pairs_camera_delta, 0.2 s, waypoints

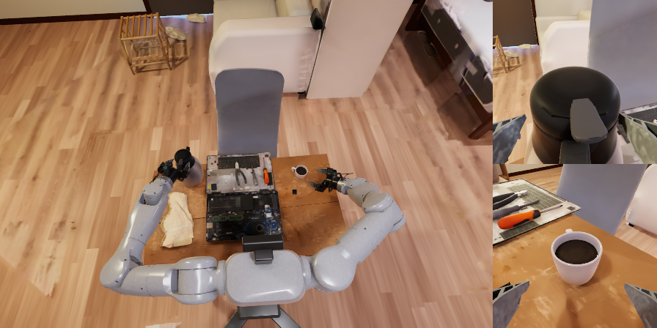R 356 65 1346, -65 -23 73, 65 -66 37, 83. L -320 -7 1248, 22 -58 79, 98 17 -14, 82. Camera 1285, -2 -50 -87

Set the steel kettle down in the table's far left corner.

R: position x=+0 y=+0 z=+0 rotation rx=+0.0 ry=+0.1 rz=+0.0 | L: position x=-8 y=+13 z=+2 rotation rx=-1.2 ry=-1.3 rz=+0.2 grip=+1
